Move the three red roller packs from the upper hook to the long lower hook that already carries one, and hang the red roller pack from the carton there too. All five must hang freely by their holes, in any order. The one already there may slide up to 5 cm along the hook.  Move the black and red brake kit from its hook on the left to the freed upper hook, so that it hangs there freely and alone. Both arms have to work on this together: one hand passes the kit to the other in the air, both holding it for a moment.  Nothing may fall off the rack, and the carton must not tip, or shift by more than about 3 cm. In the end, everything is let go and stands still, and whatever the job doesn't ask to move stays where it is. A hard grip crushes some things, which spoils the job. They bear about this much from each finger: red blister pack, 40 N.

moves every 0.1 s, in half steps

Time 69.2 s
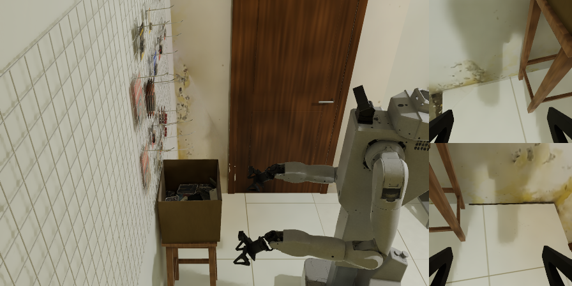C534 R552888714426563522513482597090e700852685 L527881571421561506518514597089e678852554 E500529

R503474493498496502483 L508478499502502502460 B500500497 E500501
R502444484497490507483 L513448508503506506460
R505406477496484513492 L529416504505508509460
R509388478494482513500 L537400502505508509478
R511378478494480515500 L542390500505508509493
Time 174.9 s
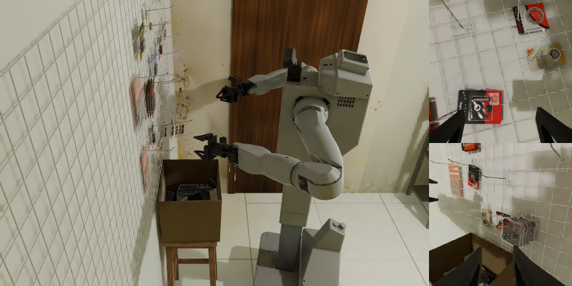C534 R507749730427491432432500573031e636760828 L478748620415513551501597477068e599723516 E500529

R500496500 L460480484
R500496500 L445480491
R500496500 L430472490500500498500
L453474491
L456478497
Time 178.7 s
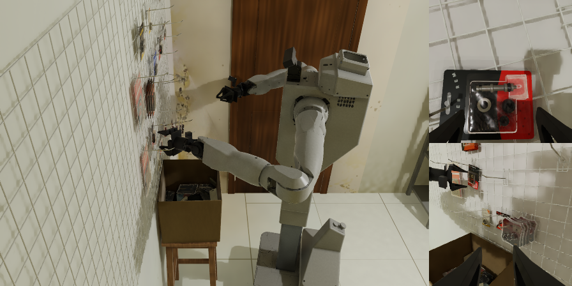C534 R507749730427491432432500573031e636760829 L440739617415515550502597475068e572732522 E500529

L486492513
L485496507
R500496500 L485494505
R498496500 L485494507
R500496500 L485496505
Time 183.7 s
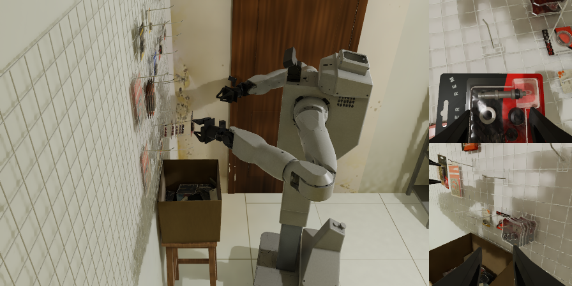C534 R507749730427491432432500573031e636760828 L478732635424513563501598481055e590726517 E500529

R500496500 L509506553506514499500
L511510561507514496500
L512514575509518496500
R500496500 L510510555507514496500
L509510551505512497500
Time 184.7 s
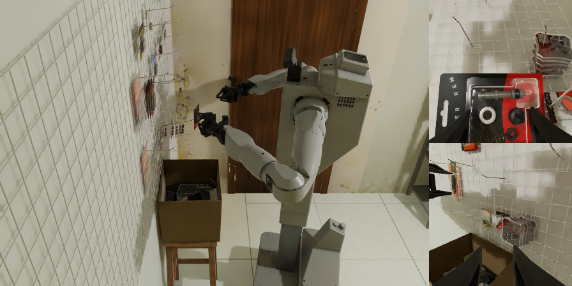C534 R507749730427491432432500573031e637760828 L481739662440508580503600492055e569734524 E500529

L494508559507514496500
R500496500 L499506553508512498500
R500496500 L498502531504506499500
L497504523502504498500
L494502522502506500500
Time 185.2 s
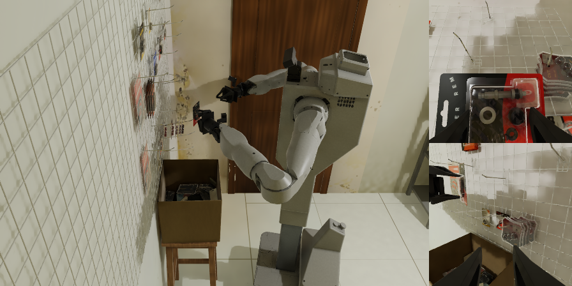C534 R507749730427491432432500573031e636760828 L481740671447506584504600496055e560738528 E500529

L492502522
L494502522502504500500
L497500517504504499500
L495500513
L495502515502504498500
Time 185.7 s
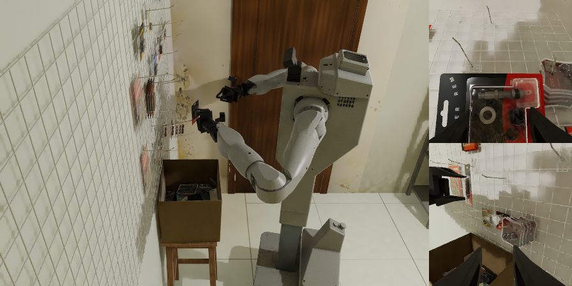C534 R507749730427491432432500573031e636760828 L479741675449504586504600497055e556740531 E500529

L495500515
L498500509
L499498504
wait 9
R500496500
hold
R488486484500494500500
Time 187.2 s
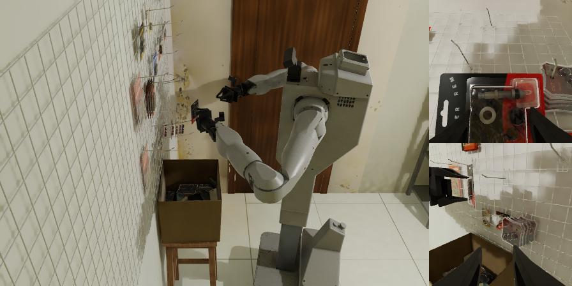C534 R507749730428492431431500573031e635761828 L479741677450504587504600498055e554741532 E500529

R479478466500488498500
R468460454498486500500 L500496500
R477464468498490502500 L500496500
R476460464500490502500 L500496500
R473468459502488498500
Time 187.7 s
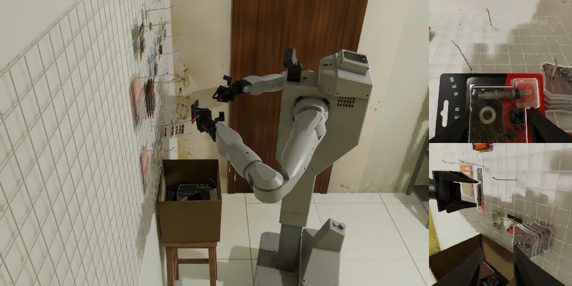C534 R501745721435495425424501565031e623772823 L479741677450504587504600498055e554741532 E500529

R465456448502484498500 L502496500
R463448442500480500500 L500496500
R464450444500482500500e403536457
R462448445500484500500e400528454 L500496500
R464452438500482498500
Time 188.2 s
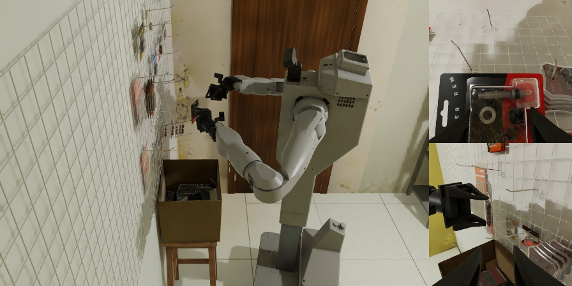C534 R493737708447498415415503553031e602781814 L479741677450504587504600498055e554741532 E500529

R463456440502482498500 L500496500
R463454442500484500500
R462460438500488502500 L500496500
R476472454500492502500
R481482457 L500496500
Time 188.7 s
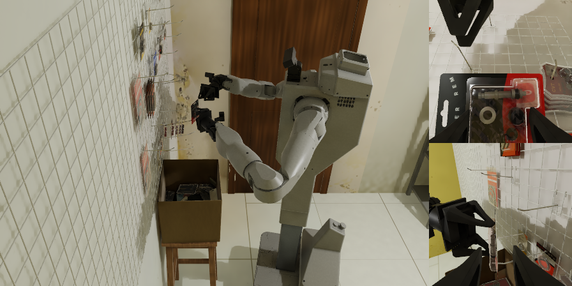C534 R485730694456499410410504544031e583783804 L479741677450504587504600498055e554741532 E500529

R481492459 L500496500
R480492461e463512461
R490492471e475510470
R493494477
R492496479
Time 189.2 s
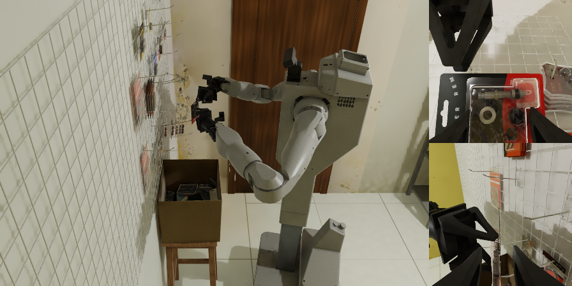C534 R482730687457499410410504543031e577785798 L479741677450504587504600498055e554741532 E500529

R486494482
R490492482
R494494481
R493496485 L500496500
R493496485 L500496500
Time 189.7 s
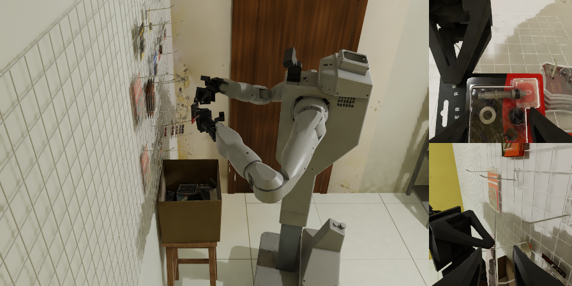C534 R480730684457499410410504543031e574786795 L479741677450504587504600498055e554741532 E500529

R493494485 L500496500
R494494489 L500496500
R497496495500500500495
R498496498500500500495
R498496500500500500490
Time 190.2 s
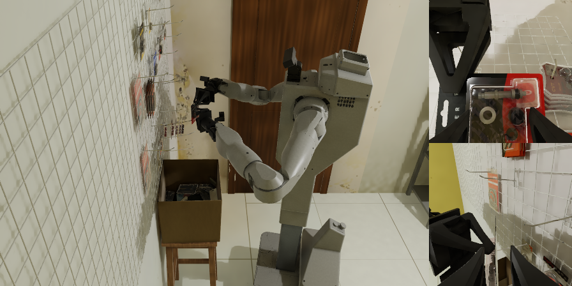C534 R479730682457499410410504543024e572786794 L479741677450504587504600498055e554741532 E500529

R500496498500500500490 L500496500
R500496498500500500490
R500496498500500500492 L500496500
R500496498500500500494
R500496500500500500495 L500496500
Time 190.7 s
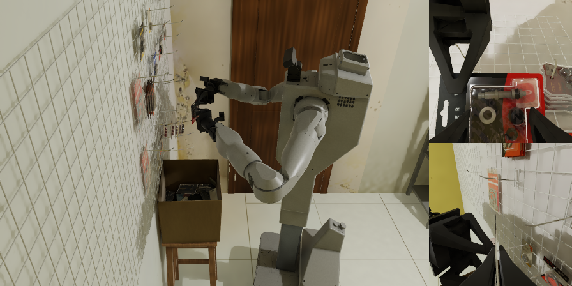C534 R479730682457499410410504543003e572786794 L479741677450504587504600498055e554741532 E500529

L500496500
R498496502 L502496500
R498496502 L502496500
R498496500
R498496500
R500496502
R500496502
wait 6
R500496498
R500496500
R500496500
hold
hold
R498496500
R498496500
hold
L500496500500500500516
L500496500500500500516
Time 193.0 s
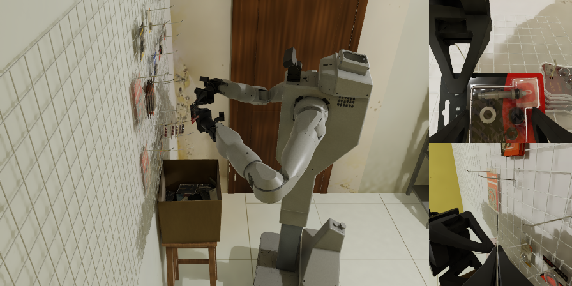C534 R479730682456499410410504544001e572786794 L479741677450504587505600498064e554741532 E500529

R502496500 L500496500500500500510
R504496499
R502496500
R502496498
R502496498 L516496490
R502496500 L535494480
R500496500 L520478461
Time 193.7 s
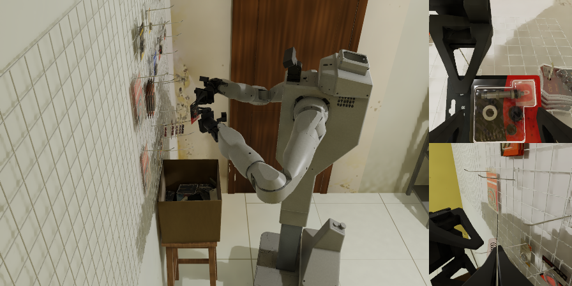C534 R479730682456499410410504544001e572786794 L483741675451504587505600498069e557739530 E500529

R500496500 L497462447
R500496500 L464444438
R500496500 L443428434
R500496500 L443432443
R500496500 L455446452
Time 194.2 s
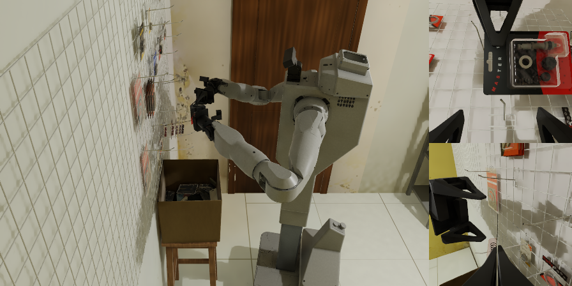C534 R479730682456499410410504544001e572786794 L475730662451505587505600498069e564735526 E500529

R500496500 L478470474
L492486489
R500496500 L500492498
R500496500 L500494500
R500496500 L500492500
R500496500 L500492500
R500496500 L500494500
R500496500 L500494500
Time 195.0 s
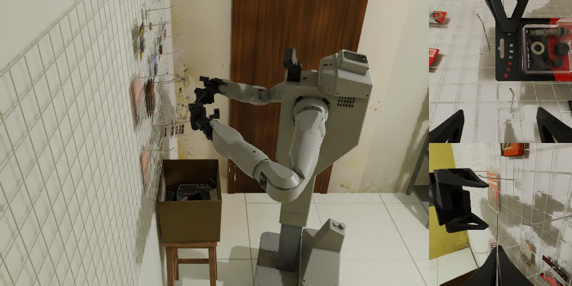C534 R479730682456499410410504544001e572786793 L473727660451504587505600498069e564734525 E500529

L500496500
R500496500 L500496500
R500496500 L500496498
R500496500 L500496500
R500496500 L500496498
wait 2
R500496500
R500496500
R500496500
R492498483
R483502467
R476504456
R475502458
R478496474 L500496500
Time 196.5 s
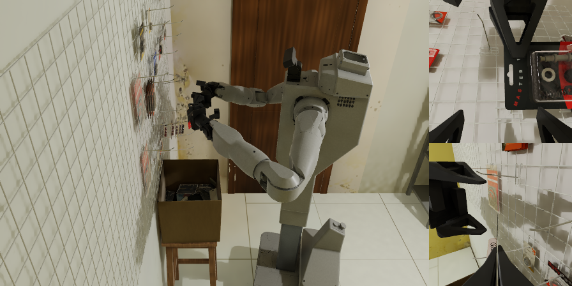C534 R475733674457500410410504543001e567786788 L473727660451504587505600498069e564734525 E500529

R477496488
R477496499
R476500503
R488498501
R490496500
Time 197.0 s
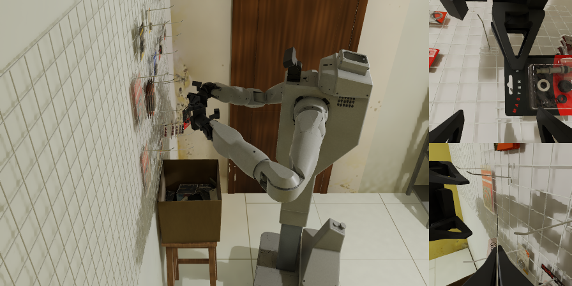C534 R470733675456500410410504544001e565786786 L473727660451504587505600498069e564734525 E500529

R488498501
R485498499 L500496502
R484500501
R488498501
R494496499
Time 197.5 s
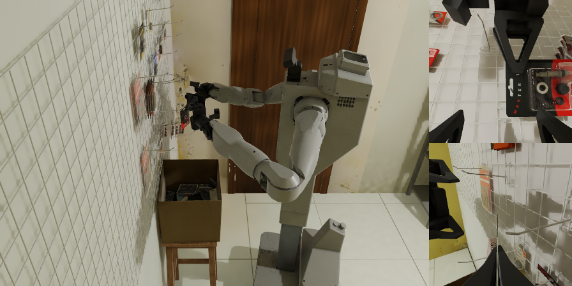C534 R467734675456500410410504544001e564785786 L473727660451504587505600498069e564734525 E500529

R498494498e498504490
R500494498e500504492
R501498496
hold
hold
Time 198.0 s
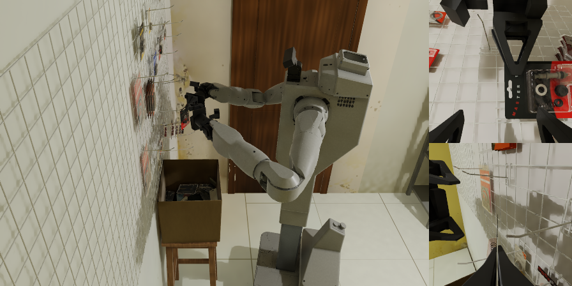C534 R467734675457500410410504543002e564786785 L473727660451504587505600498069e564734525 E500529

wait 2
R500496500
R500496500
R500496500
R500496500 L500496500
R500496500
R495496503
R491496506
R489496506
R489496506
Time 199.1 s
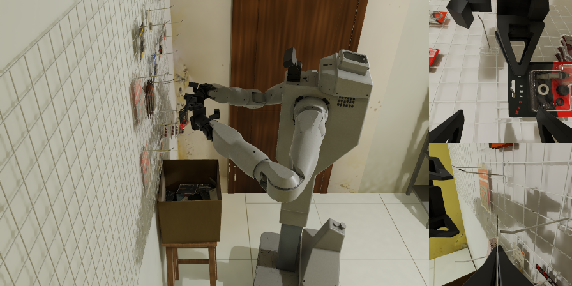C534 R465735675457500410410505543002e564786785 L473727660451504587505600498069e564734525 E500529

R489496504 L500496498
R486496503
R490494502
R493494504
R495496505 L500496500
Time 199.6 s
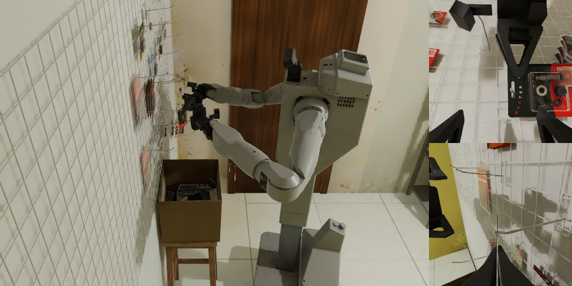C534 R464735676457499410410504543002e563786784 L473727660451504587505600498069e564734525 E500529

R498496502
R498496502
R500494500
R500494500
R500496500
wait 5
R492500500
R484504499
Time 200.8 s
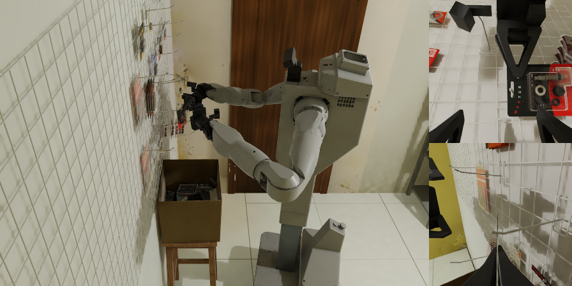C534 R462735677456500410410504544002e562785784 L473727660451504587505600498069e564734525 E500529

R473502499500498500500
R472500496500492502500
R469496496498488502500
R467492501498488502500
R469492500500490502500
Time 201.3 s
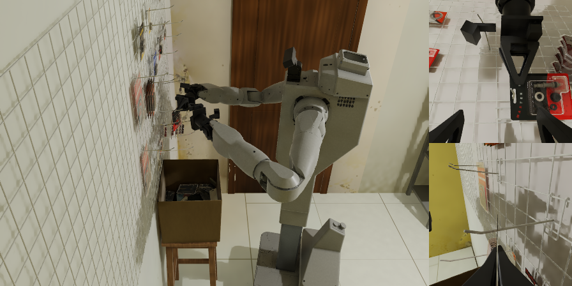C534 R455737677464499407407503536002e558782782 L473727660451504587505600498069e564734525 E500529

R481492498500492502500
R485492497500494502500
R487494499500494502500
R487496497500492502500
R484494499498492502500
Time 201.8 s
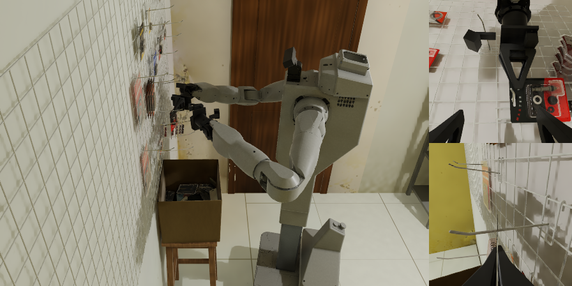C534 R452737677470500405405502530002e554779780 L473727660451504587505600498069e564734525 E500529

R483492497498494500500
R487492497500496500500
R495494495
R500492498
R502494498
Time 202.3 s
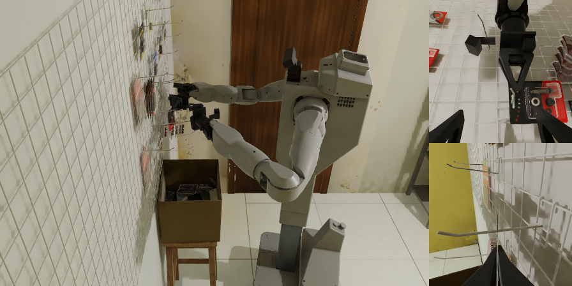C534 R449737677472500404404502528002e552777779 L473727660451504587505600498069e564734525 E500529

R502494498
R500494498
R502494498
R502494498
R500496498
R500496500
R502494500
R500496500
hold
R500496500
R500496500500500500522
R500496500500500500522
R500496500500500500514
hold
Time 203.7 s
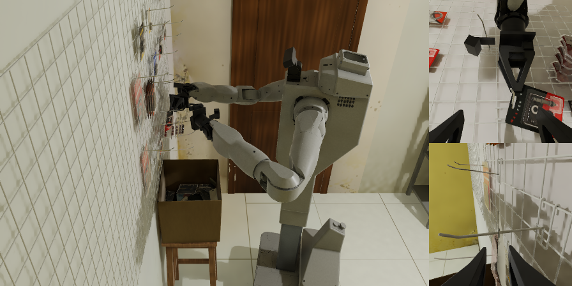C534 R450737676473500404404502527022e552777779 L473727660451504587505600498069e564734525 E500529

hold
hold
hold
R504498520 L500496500
R510498539
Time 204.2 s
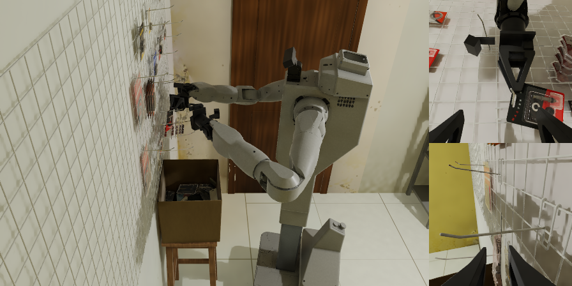C534 R450737677474500404404501526022e553777780 L473727660451504587505600498069e565734525 E500529

R523502552500504500500
R532502565500510500500
R546510554502514498500
R549516539501514496500
R548514527500510498500
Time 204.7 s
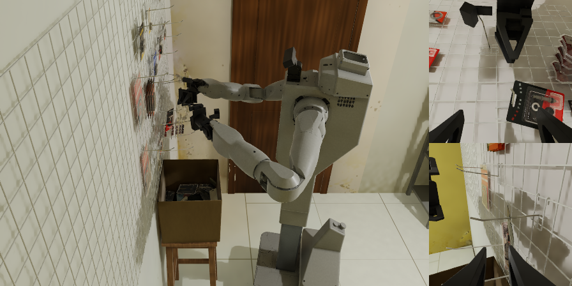C534 R459735689465498406406500535022e563780790 L473727660451504587505600498069e565734525 E500529

R537514521502508498500
R523510514502506498500e526516509
R519506510500506498500e524514505
R517504511500506498500
R520506508
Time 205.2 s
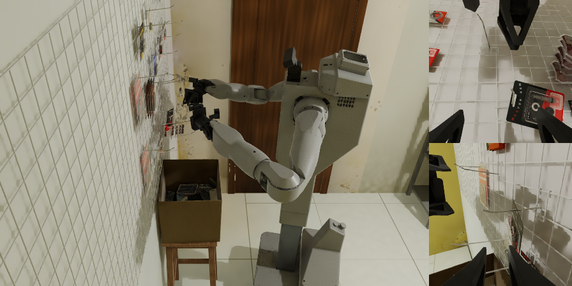C534 R465736691460499408408501540022e570784793 L473727660451504587505600498069e565734525 E500529

R515506511502504498500
R513506512
R514504509500504500500
R514502509500506500500
R510504508
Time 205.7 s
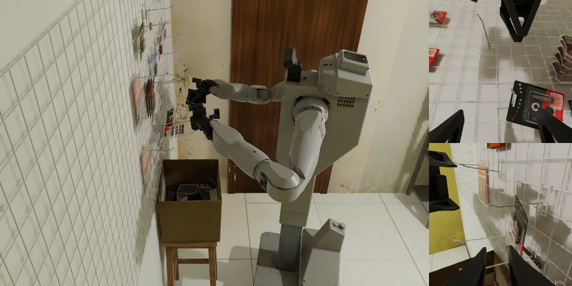C534 R469737692457499410410501543022e573785795 L473727660451504587505600498069e565734525 E500529

R505504505
R501502504
hold
L500496500
hold
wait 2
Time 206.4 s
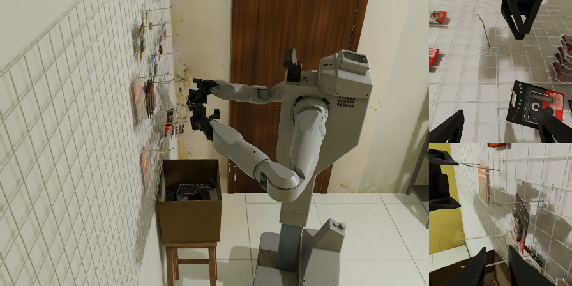C534 R469738693457499410410501543022e574785796 L473727660451504587505600498069e565734525 E500529

hold
hold
hold
hold
hold
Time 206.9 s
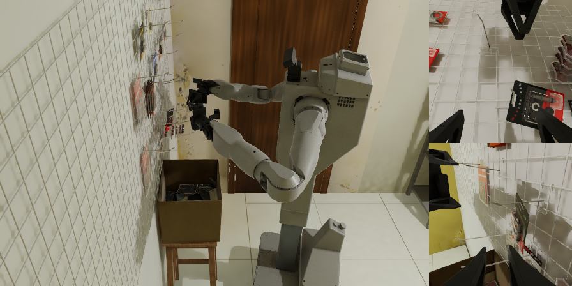C534 R469738693457499410410501543022e574785796 L473727660451504587505600498069e565734525 E500529

hold
hold
hold
hold
hold
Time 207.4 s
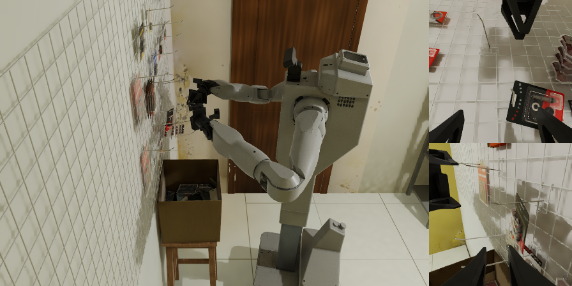C534 R469738693457499410410501543022e574785796 L473727660451504587505600498069e565734525 E500529

hold
R500496500
R500496500
hold
R500496500
R500496500
done
